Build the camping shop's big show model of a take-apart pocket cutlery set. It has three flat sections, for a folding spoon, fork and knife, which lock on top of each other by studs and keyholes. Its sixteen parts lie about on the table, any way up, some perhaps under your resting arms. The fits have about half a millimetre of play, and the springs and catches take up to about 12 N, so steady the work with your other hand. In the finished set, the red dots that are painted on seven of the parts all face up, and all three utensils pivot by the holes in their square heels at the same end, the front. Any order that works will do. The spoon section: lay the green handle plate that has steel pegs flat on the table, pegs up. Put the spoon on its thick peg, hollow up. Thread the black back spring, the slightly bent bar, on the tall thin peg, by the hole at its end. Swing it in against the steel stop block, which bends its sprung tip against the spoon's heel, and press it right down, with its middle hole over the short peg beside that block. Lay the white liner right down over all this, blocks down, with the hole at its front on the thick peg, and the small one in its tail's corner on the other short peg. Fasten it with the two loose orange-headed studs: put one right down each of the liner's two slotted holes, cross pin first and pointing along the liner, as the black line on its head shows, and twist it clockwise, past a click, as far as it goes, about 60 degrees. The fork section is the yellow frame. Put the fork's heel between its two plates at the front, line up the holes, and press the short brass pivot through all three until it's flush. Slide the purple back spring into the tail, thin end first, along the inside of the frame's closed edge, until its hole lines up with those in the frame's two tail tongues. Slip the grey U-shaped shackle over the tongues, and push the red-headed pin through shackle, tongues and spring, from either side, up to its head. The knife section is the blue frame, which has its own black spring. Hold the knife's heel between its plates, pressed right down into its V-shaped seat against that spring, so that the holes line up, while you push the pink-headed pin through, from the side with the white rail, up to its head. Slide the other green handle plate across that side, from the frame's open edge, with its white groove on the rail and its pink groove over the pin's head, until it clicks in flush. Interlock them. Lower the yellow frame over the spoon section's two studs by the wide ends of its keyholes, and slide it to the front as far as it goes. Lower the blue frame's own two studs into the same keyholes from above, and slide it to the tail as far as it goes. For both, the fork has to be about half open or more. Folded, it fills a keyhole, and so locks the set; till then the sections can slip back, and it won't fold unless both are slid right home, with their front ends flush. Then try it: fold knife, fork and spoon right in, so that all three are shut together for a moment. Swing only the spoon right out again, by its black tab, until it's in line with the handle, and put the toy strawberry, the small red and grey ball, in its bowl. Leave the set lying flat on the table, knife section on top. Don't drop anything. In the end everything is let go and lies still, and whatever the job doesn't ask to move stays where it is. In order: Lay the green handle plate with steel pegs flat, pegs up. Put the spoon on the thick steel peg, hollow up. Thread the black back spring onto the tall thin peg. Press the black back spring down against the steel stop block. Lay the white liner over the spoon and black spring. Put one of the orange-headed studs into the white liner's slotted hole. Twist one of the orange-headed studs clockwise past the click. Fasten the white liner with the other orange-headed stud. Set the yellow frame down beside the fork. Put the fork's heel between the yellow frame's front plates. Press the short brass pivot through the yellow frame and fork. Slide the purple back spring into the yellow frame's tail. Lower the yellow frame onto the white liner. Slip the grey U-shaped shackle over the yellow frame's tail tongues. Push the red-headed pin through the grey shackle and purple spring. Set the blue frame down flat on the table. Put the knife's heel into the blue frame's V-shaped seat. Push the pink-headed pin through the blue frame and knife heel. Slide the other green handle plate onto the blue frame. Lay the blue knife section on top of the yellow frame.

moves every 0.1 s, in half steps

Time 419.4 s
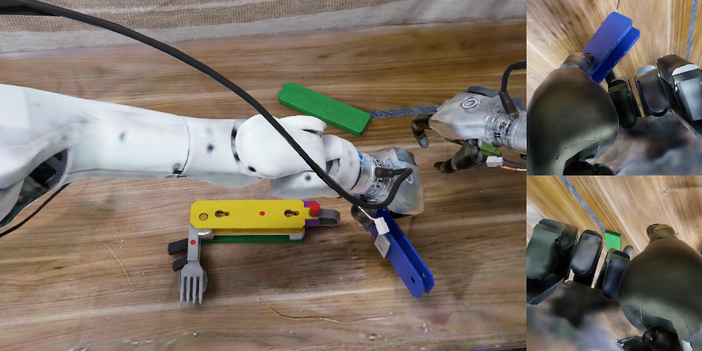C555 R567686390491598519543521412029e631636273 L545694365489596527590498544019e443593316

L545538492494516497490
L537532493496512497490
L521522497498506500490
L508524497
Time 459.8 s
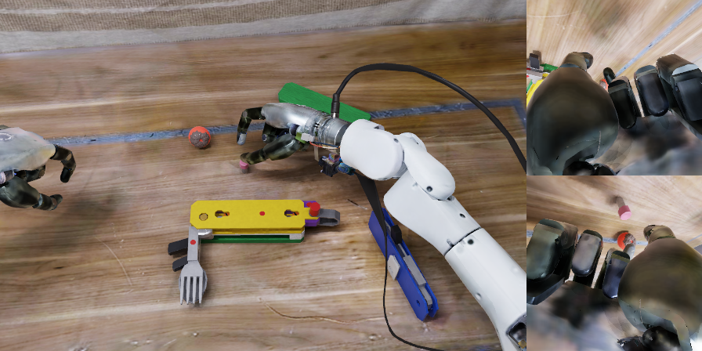C555 R490703405430571491514500401022e585665300 L422685373512599511512488598022e385590261

L488500496511504508500
L487506492511502508500e499490490
L489506490509502507500e499486492
L491504491509504509500
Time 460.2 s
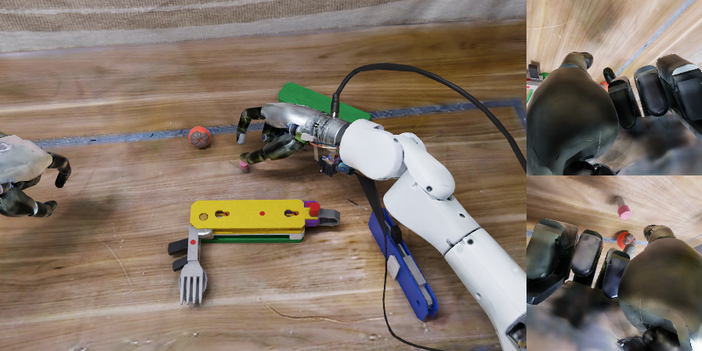C555 R490703405430571491514501401022e585665300 L420687371507598517516482597022e384589259

L491502495509504507500
L492500497508500503500
L496498499
L500496502e501488506
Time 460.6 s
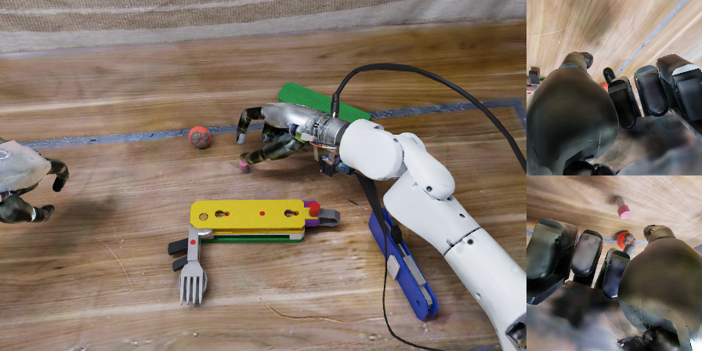C555 R490703405430571491514501401022e585665300 L419688370505598520517479596022e384589257

L499494504e503486508
L496494503
L495494505
L495496505
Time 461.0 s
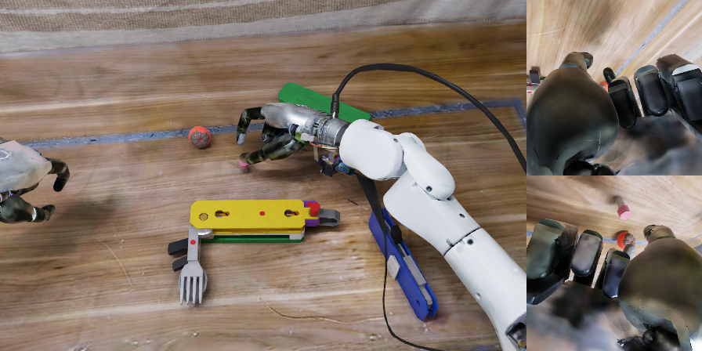C555 R490703405430571491514501401022e585665299 L419687370505598521517479596022e384588258

L497496506
L497496504
L497496504
L497496504
L497496504
L497496504
L497496504
L497498504
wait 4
R500518502500516500500
R502536502500534500500
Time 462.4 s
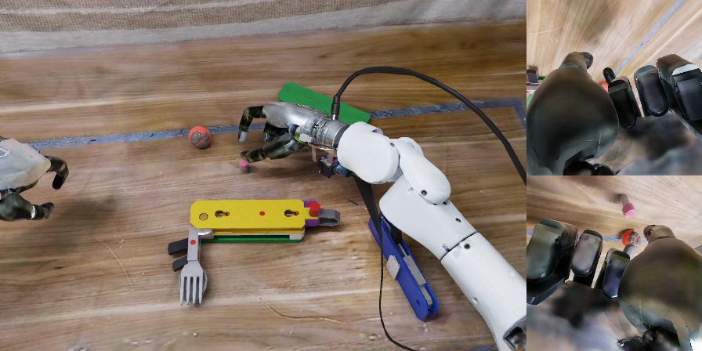C555 R491705407430571497505501400022e583667297 L419687371504598521517479596022e384588259

R497552492498538500500
R497550490498538500500
R497528492498522500500
R497518492500506500500
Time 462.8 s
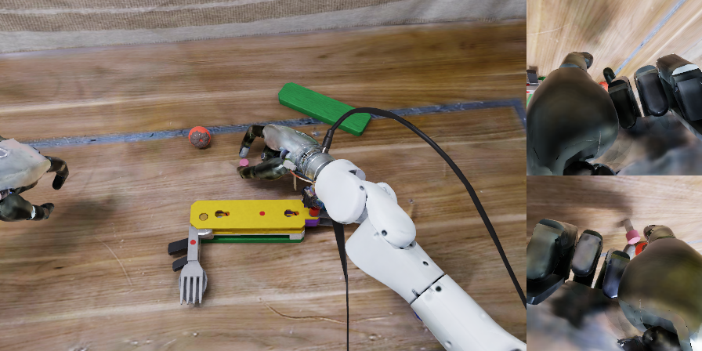C555 R490712405430571510486500401022e578673289 L419687370504598521517479596022e384588259

R504514503
R504514501500502500476
R504512499498502500476
R504510497498500500490
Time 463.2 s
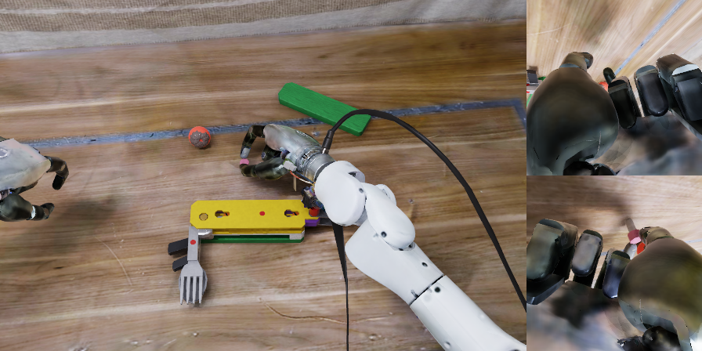C555 R490713406430571512485501401012e578673289 L419687370504598521517479596022e384588259

R504510497498500500490
R504510497498500500490
R504482497
R504454497
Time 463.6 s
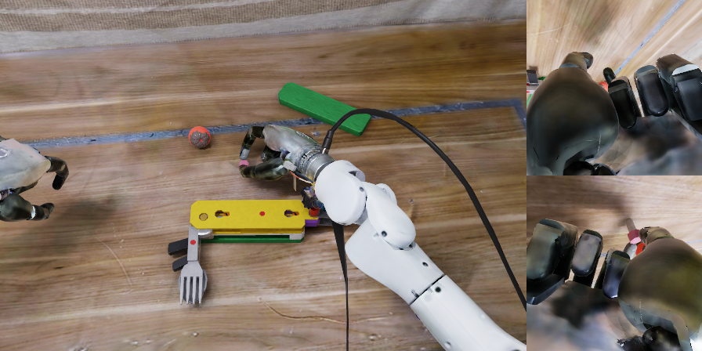C555 R490712405430571510486500401012e578673289 L419687370504598521517479596022e384588259

R504456501
R505476507
R508498503
R510502503
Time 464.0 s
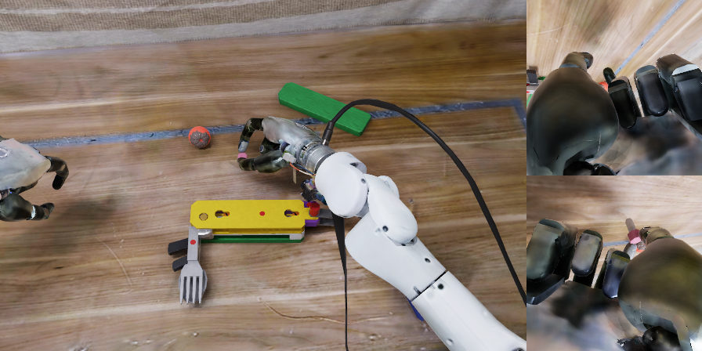C555 R489707405430570510486500401012e579673289 L419687370504598521517479596022e384588259

R508502503
R508502503
R508500503
R508500503
R508500503
R508500503
R508500503
R506500503
hold
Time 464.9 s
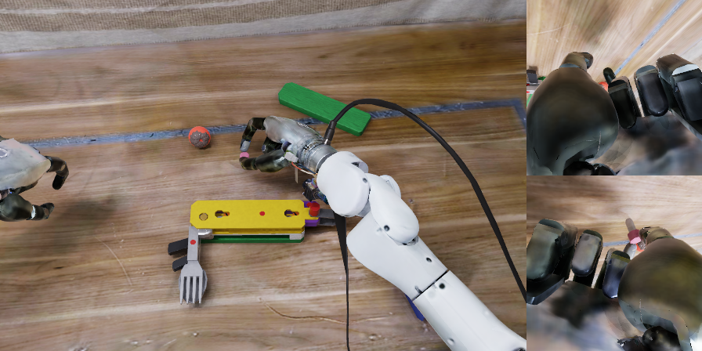C555 R490707406430571511485500401012e579673289 L419687370504598521517479596022e384588259

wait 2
R500510500498500498490
R500516502496500497490
R498514500
R494512499496500497490
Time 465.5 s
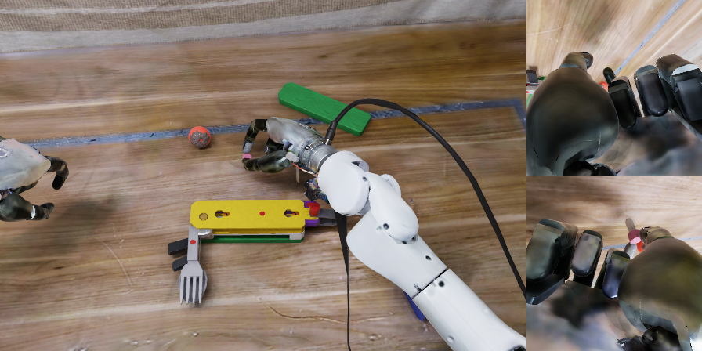C555 R491709406431572510485499401012e579673290 L419687370504598521517479596022e384588259

R492514497
R492514499496498497490
R494514497
R492510499
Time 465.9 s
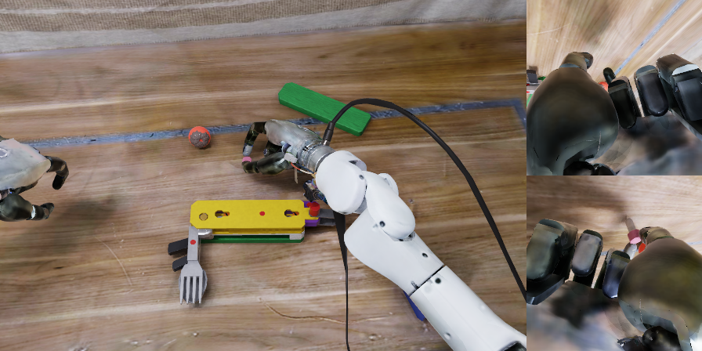C555 R491712406432573508485498401012e578672291 L419687370504598521517479596022e384588259

R492508497500500502514
R492504497500500502512
R493502495498500502509
R494502497
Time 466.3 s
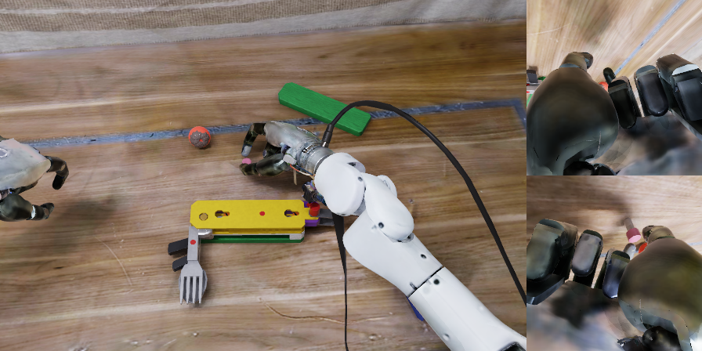C555 R491712406432573509485497401019e578672291 L419687370504598521517479596022e384588259

R494500497
R496498497
R496498497
R496498499
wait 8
R500506500504506501500
R502510502506510501500
R502518498504512503500
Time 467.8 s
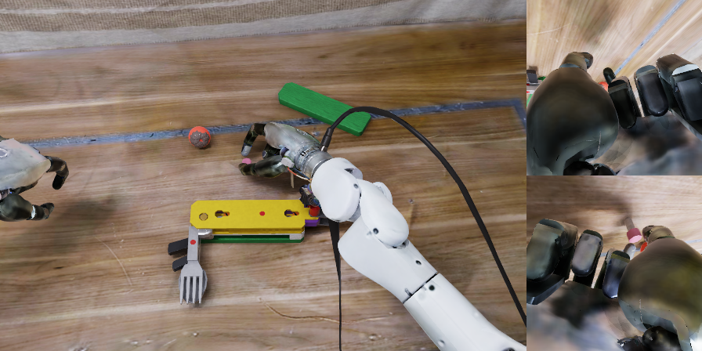C555 R491713407432572513480499402019e576673289 L419687370504598521517479596022e384588259

R504518501504514503500
R502514498502510502479
R503514492498502500479
R500516488
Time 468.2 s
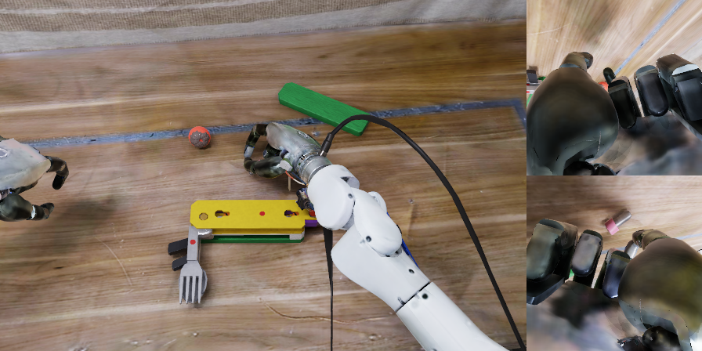C555 R491713408431570519475501403000e574675287 L419687370504598521517479596022e384588259

R499516490
R501516490
R501516490
R501488490
R501460490
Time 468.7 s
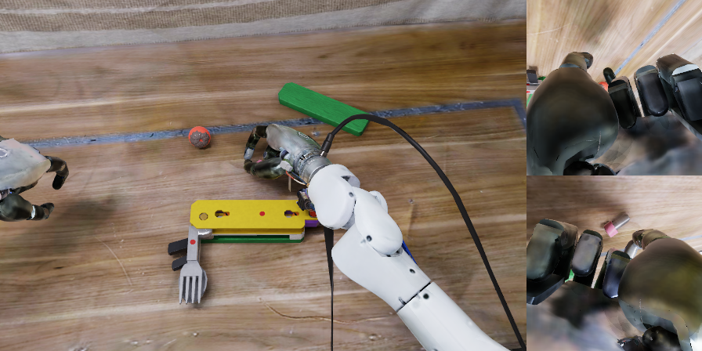C555 R491712407432571517475499403000e575675287 L419687370504598521517479596022e384588259

R500462498
R498478502
hold
hold
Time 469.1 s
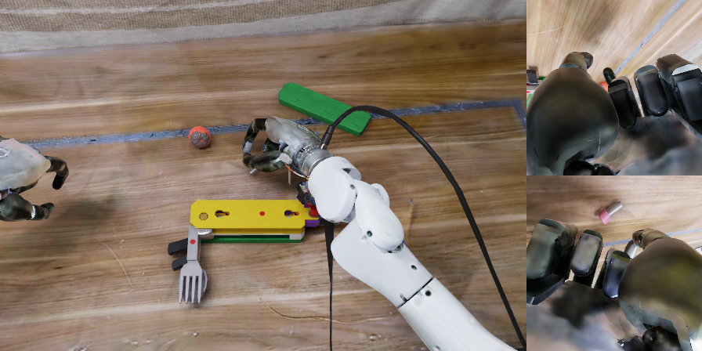C555 R491708407431571517476500403000e576674288 L419687370504598521517479596022e384588259

R504502499
R504502499
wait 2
R529494494503496490500 L525506511498492498500
R558486487506490483500 L548514520497484496500
R570478487509486481500 L572520522495484495500
R541480491506490489500 L553516509494492497500
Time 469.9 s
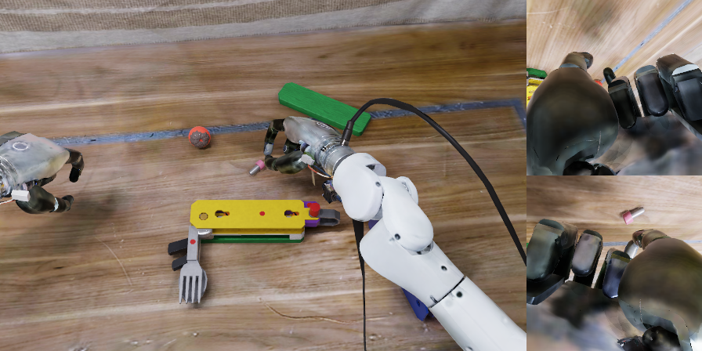C555 R501706405438577515482506402000e586672287 L426689375505598520506480598022e386587264

R541480491506490489500 L553516511496492497500
R552480485506486485500 L554518519497484496500e517494553
R574476488509486481500 L574520522497484494500e524498566
R545480492506492489500 L555516511496492497500
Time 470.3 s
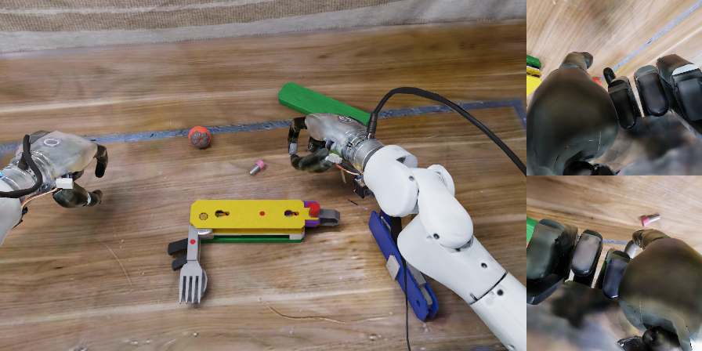C555 R512703402446583514492511401000e596668286 L435692379506598519494482598022e389587273

R542482489506490489500 L553516511496492497500
R552482485506486485500 L556516519497486496500
R576476490509486481500 L575518524497484494500
R545480492506492489500 L557514514497492496500
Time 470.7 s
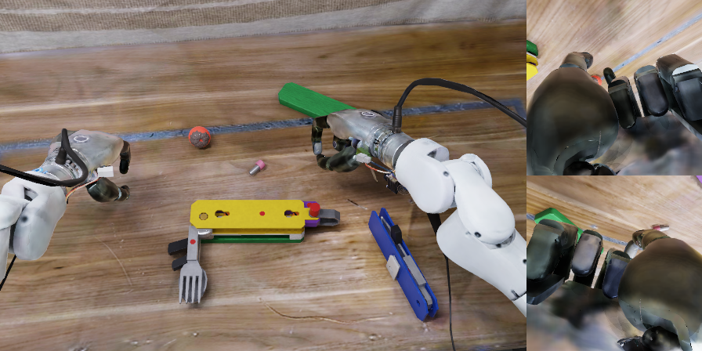C555 R523699400454588513501515401000e606663284 L444695383506598517483484597022e393590283

R544484490506492487500 L557514514496492497500
R552482485506486483500 L556516521497484496500
R574476488509486481500 L575516526499484494500
R545480494506492489500 L554512517499490496500
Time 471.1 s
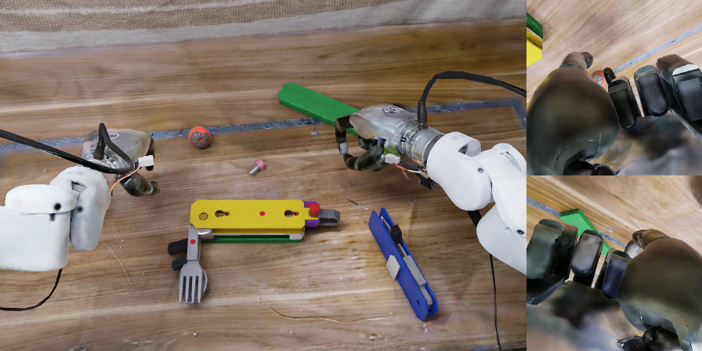C555 R534696397463592513511519402000e615656282 L454698387508598516473487595023e400595292

R543484492504492488500e537462493 L552514517497490496500
R554482485506486485500e546450490 L553516523497484496500
R574476488509486479500 L571516530499482496500
R545484492506492487500 L554510519499490496500
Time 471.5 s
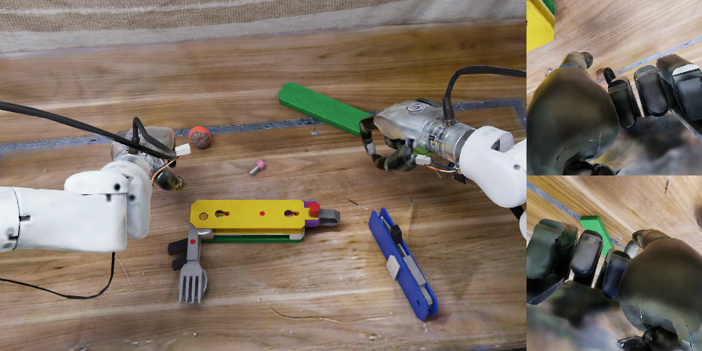C555 R545693395472595514521520404000e623647280 L463701391508599514462490592023e408601299

R543484492506490489500 L552510519499490496500e537542523
R554482485506486485500 L551516523497484496500e549550529
R574476488509486481500 L571520526497482492500
R549482494506492487500 L554512517499488494500
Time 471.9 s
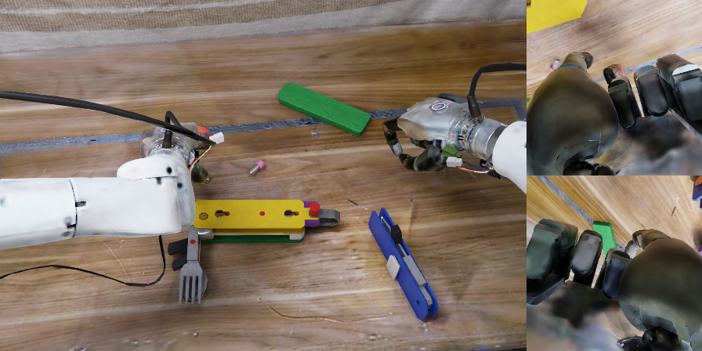C555 R555690392481597516532522408000e629639276 L473703395510599514453493588023e417609305

R547486492504492486500 L550512519497488496500
R558484487506488485500 L553516523497482496500
R568478491508488483500 L565514527499482494500
R551484493506492489500e507496481 L552512517497488494500e560516520
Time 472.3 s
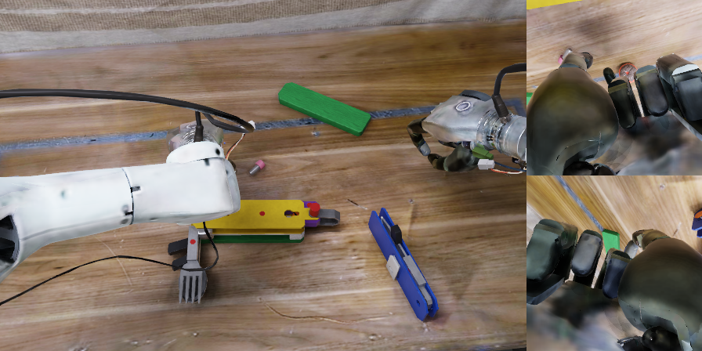C555 R565687389490598519541521411000e632631273 L482706399511599513443496582023e429616309

R523492497501496494500e496524487 L541512513497490496500e552506517
R506498501 L532506520500490498500
R501494504 L532504518500492498500
L529508510498494498500
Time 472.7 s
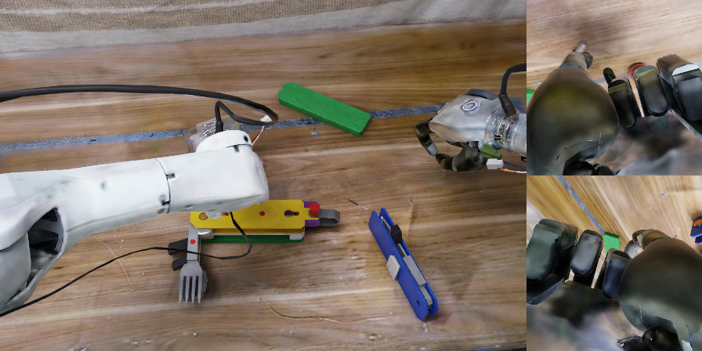C555 R567686389492598519543520412000e632634272 L488708402512598513438498578023e438617311

Re495518495 L521508507498494498500
Re495520495 L517506506498494498500
L515506506e529488510
R501494504 L515504506500496500500e529484510
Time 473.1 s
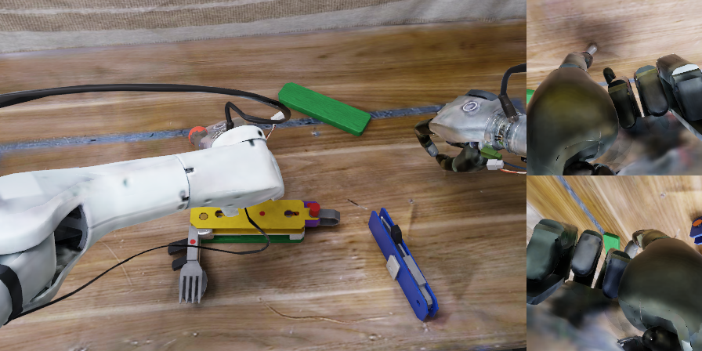C555 R567687389492598518543520412000e631636272 L492710403514598511435500576023e443618312

R500496502 L511496511502496502500
L510494513
L507498507
L504500503
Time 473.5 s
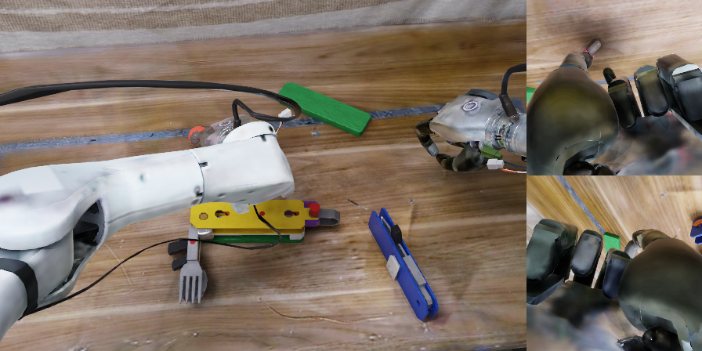C555 R567686389492598518543520412000e631636272 L493709404513598512434499575023e447617313

hold
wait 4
L502516502
L503534504500498498500
L504550503
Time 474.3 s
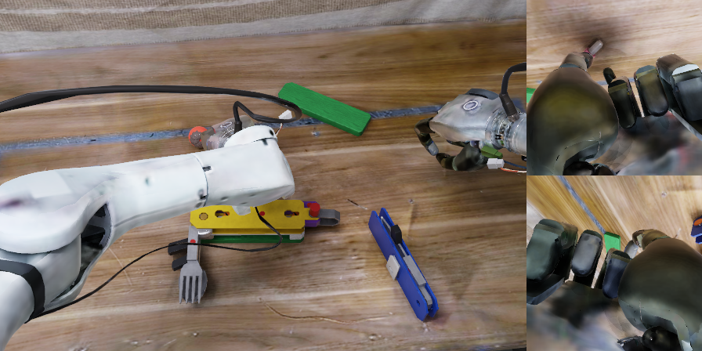C555 R567686389491598519542521412000e631636272 L494713406514598513433499574023e449619312

L504554501
L504542499
L502530498
L500516498498498500477
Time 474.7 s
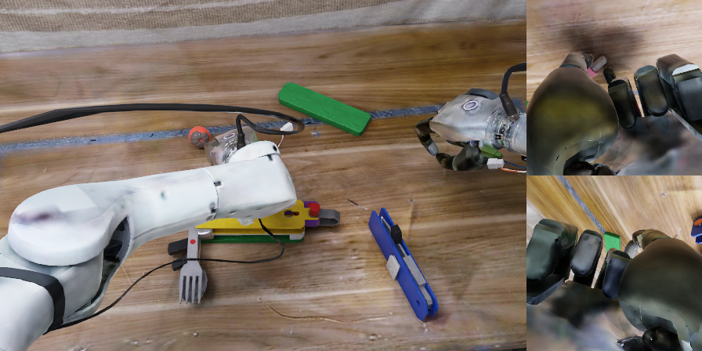C555 R567686389491598519542521412000e631636272 L495719406514598513433500574023e453622311

L500506498498498500477
hold
hold
hold
L498474500
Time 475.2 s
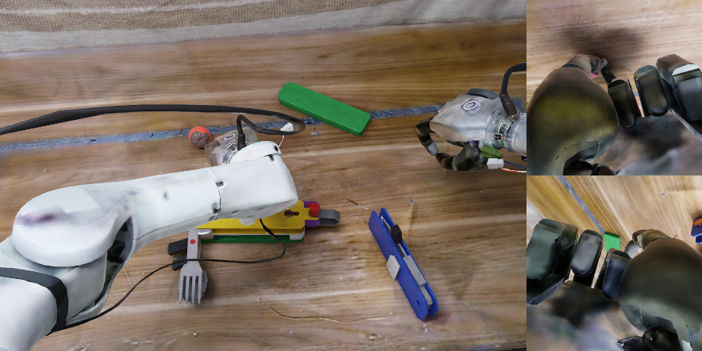C555 R567686389491598519542521412000e631636272 L495720405514598512432501574006e453622311

L498444500
L499448508
L500470512
L497494504
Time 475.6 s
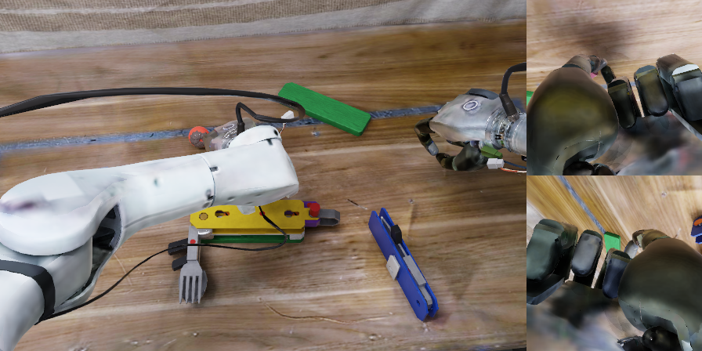C555 R567686389491598519542521412000e631637272 L495713406514598512432501574006e450619312

L498498502
hold
R483492494496508514514 L498474484516502500497
R463484489490514527507 L496450467531502498497
R454482482485514534505 L498446451533504492497
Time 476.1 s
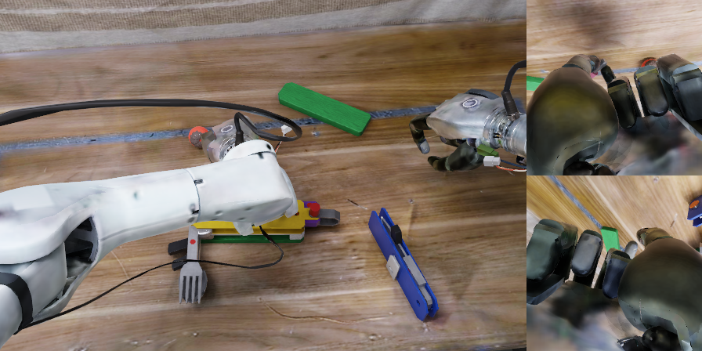C555 R562684388480597515534521408006e630640271 L495706403514595526433490574006e443624309

R454480484485514534500 L497450447533504492497
R456480484486516532500 L495448449533502492497
R454482482486516532500 L498456441532500490497
R454480482486514532508 L496462437530500488497
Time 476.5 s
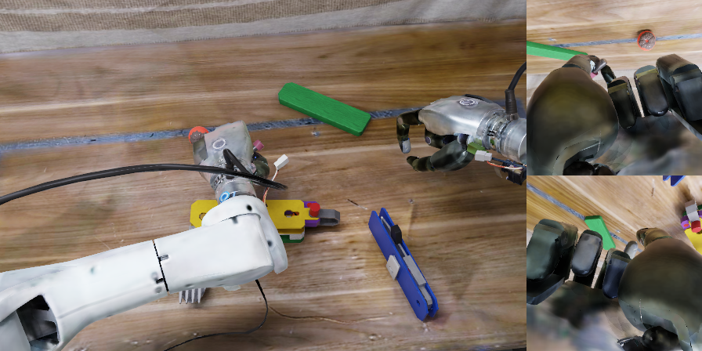C555 R553680385459591509519518403007e627647268 L494692396518585550435473570006e431641295

R454480482486514532508 L496462439530500490497
R454480484488516533508 L495456445531502492497
R452482482485516534500 L497456445531502492497
R452482480485514534506 L497456445533502492497
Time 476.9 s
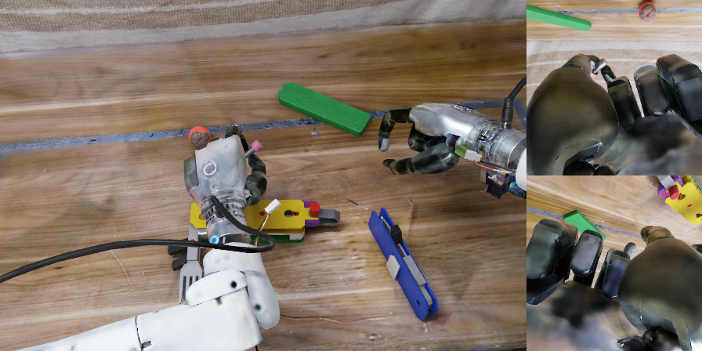C555 R544675382439579506504511401016e622655264 L494681387523569569434459563006e426654279

R454480482486514532500 L497456447533502492497
R452480482486514532505 L495458447531502494497
R450480481487514535500 L495456449531502494497
R448484479485514534505 L495452449533502494497
